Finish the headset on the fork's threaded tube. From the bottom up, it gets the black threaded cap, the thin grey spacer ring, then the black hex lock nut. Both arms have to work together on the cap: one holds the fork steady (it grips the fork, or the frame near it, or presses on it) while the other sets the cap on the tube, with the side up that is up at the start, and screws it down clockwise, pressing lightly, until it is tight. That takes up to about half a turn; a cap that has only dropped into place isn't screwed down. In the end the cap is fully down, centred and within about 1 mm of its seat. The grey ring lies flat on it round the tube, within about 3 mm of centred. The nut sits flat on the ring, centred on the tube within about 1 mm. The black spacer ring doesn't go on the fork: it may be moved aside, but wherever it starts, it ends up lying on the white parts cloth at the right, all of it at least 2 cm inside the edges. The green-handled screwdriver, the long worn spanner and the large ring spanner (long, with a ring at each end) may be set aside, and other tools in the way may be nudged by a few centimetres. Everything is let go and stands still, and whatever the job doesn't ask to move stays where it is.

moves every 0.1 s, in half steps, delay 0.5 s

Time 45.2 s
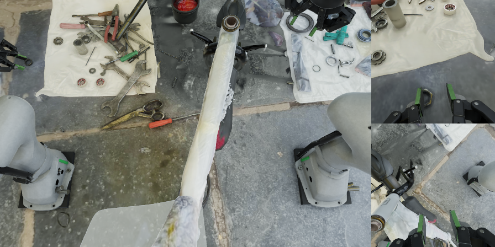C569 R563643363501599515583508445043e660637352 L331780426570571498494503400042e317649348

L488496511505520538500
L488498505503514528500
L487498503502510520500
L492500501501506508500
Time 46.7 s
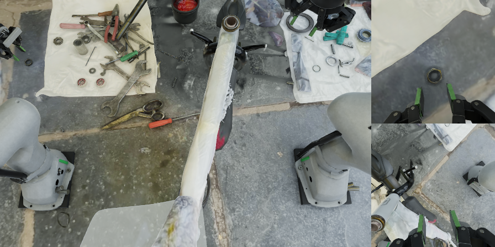C569 R563643363501599515583508445043e660637352 L326777433524597491463500407042e336637352

L518536491502488504500
L519542492503488505500
L513534497503490505500
L504524501
L504522501
L502516501499500502460
L497508503499500502460
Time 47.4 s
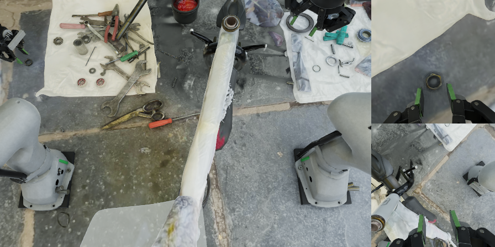C569 R563643363501599515583508445043e660637352 L329783431523597493469500405042e336637353

L499502504500502500461
L500502503500502500469
L499502502500500500469
L499502502500500500469
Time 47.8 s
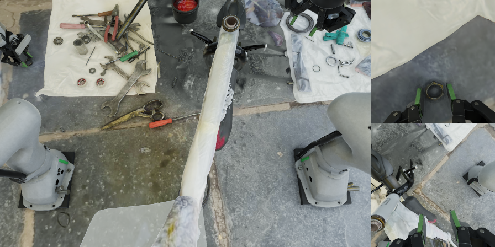C569 R563643363501599515583508445043e660637352 L330787431521598494471500404039e335638354

L499488502
L499474502
L497454500
L496444499
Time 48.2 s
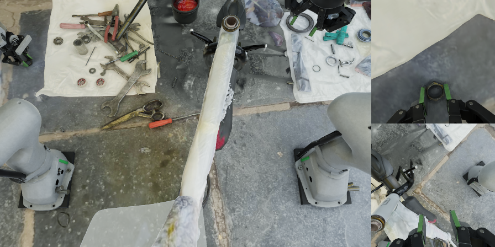C569 R563643363501599515583508445043e660637352 L330786431521598494471500404031e335638355

L496450499
L496458499
L500480500
L502492501
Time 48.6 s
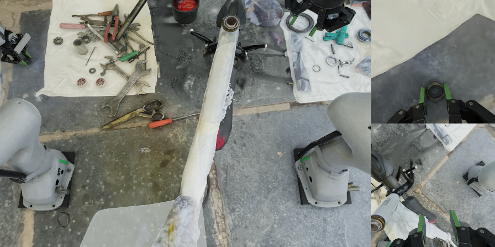C569 R563643363501599515583508445043e660637352 L329782432521598494471500404031e337637353

hold
hold
hold
hold
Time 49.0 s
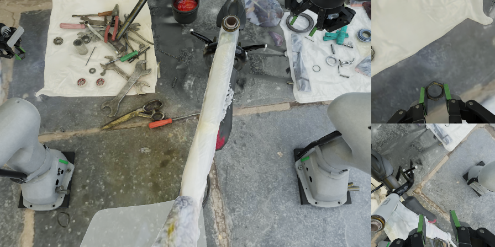C569 R563643363501599515583508445043e660637352 L328774432521598494471500404031e340633350

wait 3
L505470497
L511442496
L530400486
L545384480
L575396468501496498490
L594416461504494495490
L606434455505494494490
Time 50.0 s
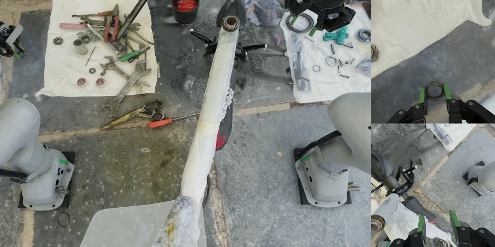C569 R563643363501599515583508445043e660637352 L329769432521598494471501404031e345630346

L605432457505494497490
L605428460505494497490
L607428458504494495490
L604430458504494495490e580520400
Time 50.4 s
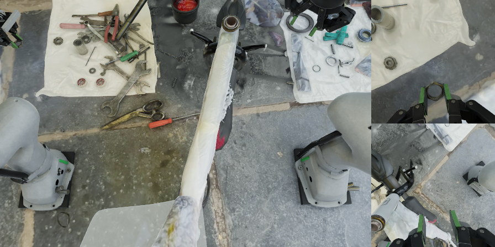C569 R563643363501599515583508445043e660637352 L343748427523597495473502404031e366623334

L603430460504494495490e559526396
L605430460504494495490
L604430458504494495490
L604428458505492497490
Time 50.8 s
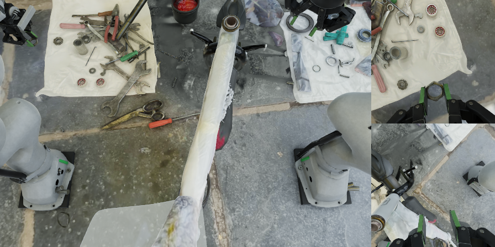C569 R563643363501599515583508445043e660637352 L366733419526597500477506403031e390622317

L604432458505492497490
L605432457504494495490e504542413
L605430460504494495490e492536424
L604428461505494494490
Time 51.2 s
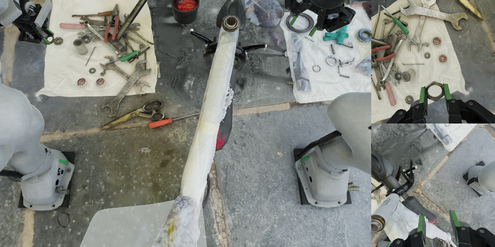C569 R563643363501599515583508445043e660637352 L388718411529596504481509402031e403629297

L603430460504494495490
L603432460504494495490
L606430463504494495490
L604430461504494495490
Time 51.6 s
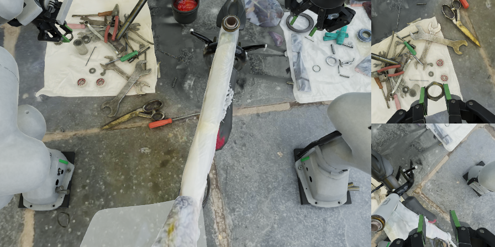C569 R563643363501599515583508445043e660637352 L410704403531595508486513402031e408638280

L604430458504494495490e482514472
L604430461504492495490e482508480
L604430461504494495490
L603432463503494497490
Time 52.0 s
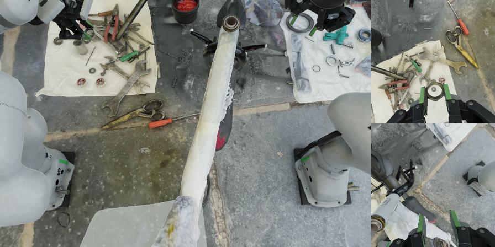C569 R563643363501599515583508445043e660637352 L433689396534593513490517402031e407644269

L603432463503492497490
L604430464504494495490
L604430464504494495490e505492512
L603442468503494497490e508486519
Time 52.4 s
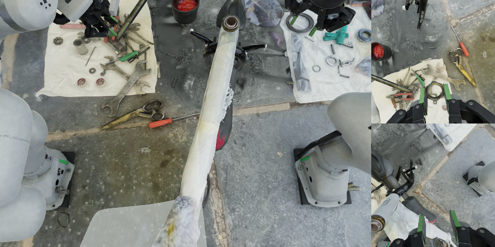C569 R563643363501599515583508445043e660637352 L455674387537591517494521402031e405648265

L607450474503494497490
L603466481
L602474483
L601480487
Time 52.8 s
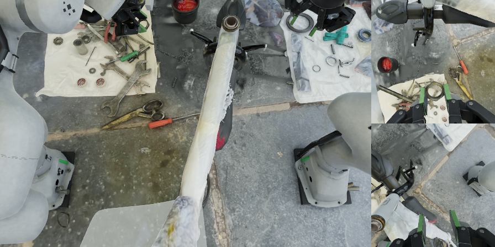C569 R563643363501599515583508445043e660637352 L477660380539590522499524403031e406648266

L603482488
L586486490e523484545
L569490495e520488539
L531492497
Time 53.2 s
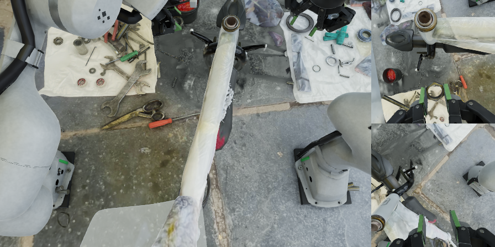C569 R563643363501599515583508445043e660637352 L499653374539589524502525403031e410646271

L507496501
L496500499
L495498496
L497498497
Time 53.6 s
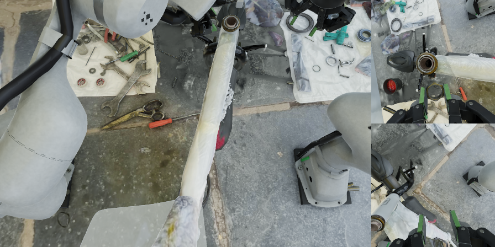C569 R563643363501599515583508445043e660637352 L517650372540589523502525403031e416644278

hold
hold
hold
hold
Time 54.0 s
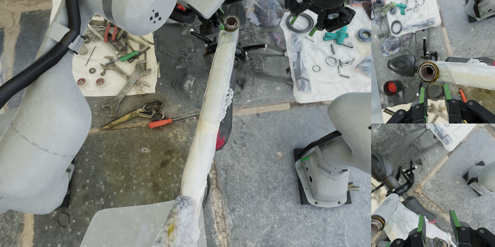C569 R563643363501599515583508445043e660637352 L518650372540589523502525403031e416643280

L513504506
L525506513
L533508517
L531504515
L524504509
L518506507
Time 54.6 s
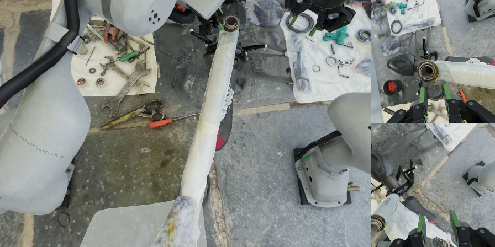C569 R563643363501599515583508445043e660637352 L518650372539589524502525403031e417643281

L510506503
L507504504
L506502502
L507502504
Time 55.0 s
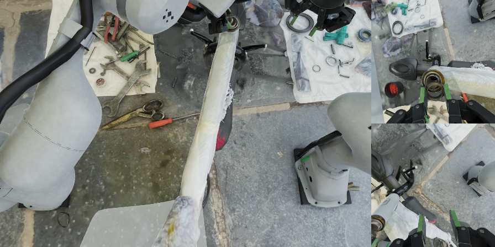C569 R563643363501599515583508445043e660637352 L524652375539589524502525403031e420644284

L507504504
L507504504
L507506504498502506490
L505506504495502512490
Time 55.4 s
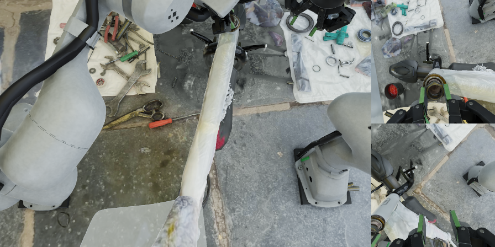C569 R563643363501599515583508445043e660637352 L525653376539589524502525403031e420644285

L503500503493500518490
L502502504492500519490
L502502501493500515490
L500504503494500511490
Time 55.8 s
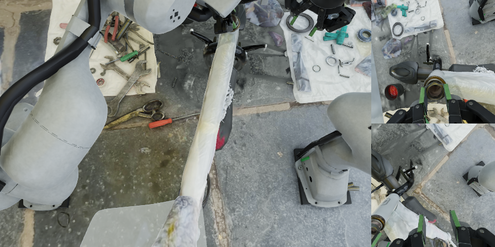C569 R563643363501599515583508445043e660637352 L526654376538589524502525403031e422644287

L500506500
L500506503
L499506502
L499506502
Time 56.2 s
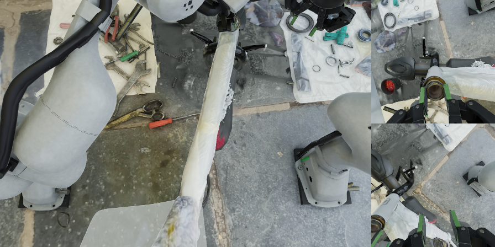C569 R563643363501599515583508445043e660637352 L526654376527594519499520402031e425643294

L499506502
L499506502
L499506502
L499506502
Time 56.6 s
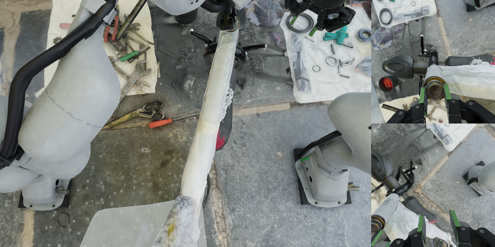C569 R563643363501599515583508445043e660637352 L526654376525595518498519402031e426643298

L499506502
L499506502
L500506500500500500514
L500504500500500500513
L500500500500500500513
L500492500500500500507
L498476496
L495464493
L477452484
L461450478
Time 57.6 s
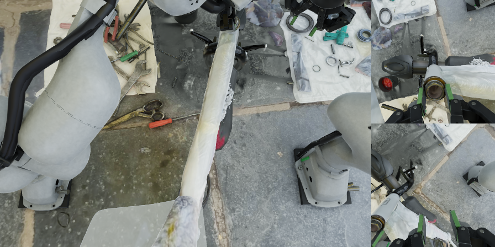C569 R563643363501599515583508445043e660637352 L526655376525595518499519402044e426643298

L455458476
L459470477
L478490489
L493498496
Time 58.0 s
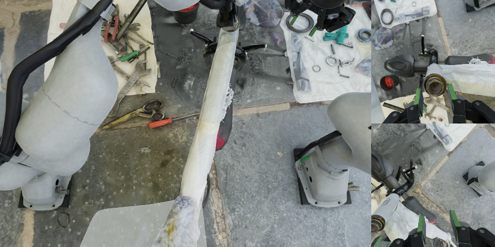C569 R563643363501599515583508445043e660637352 L525649375525595519499520402044e424642299

hold
hold
hold
hold
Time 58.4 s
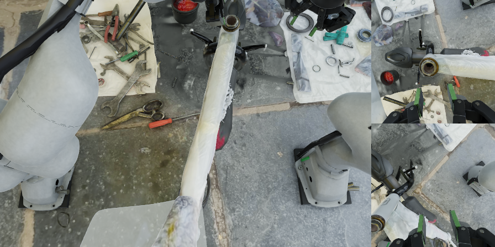C569 R563643363501599515583508445043e660637352 L517642371525595519499520402044e421639297

hold
hold
hold
hold
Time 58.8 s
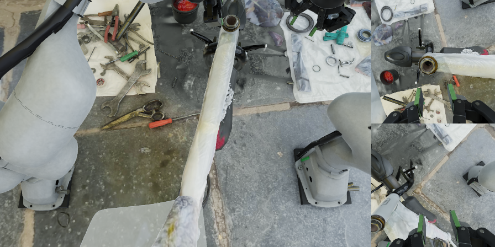C569 R563643363501599515583508445043e660637352 L517642372525595519499519402044e420639296

hold
hold
hold
hold
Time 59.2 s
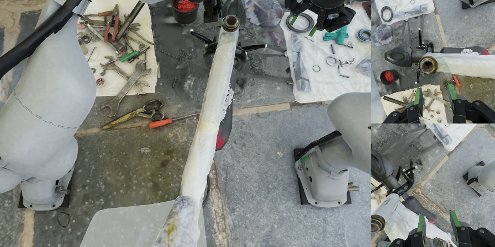C569 R563643363501599515583508445043e660637352 L517642372525595519499520402044e420639296

hold
hold
hold
hold
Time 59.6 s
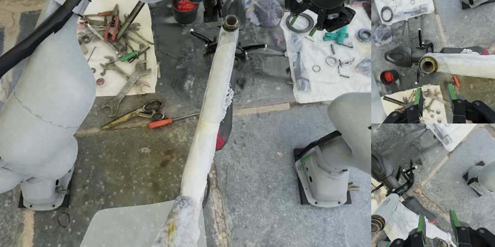C569 R563643363501599515583508445043e660637352 L517642372525595518499519402044e420639296

done
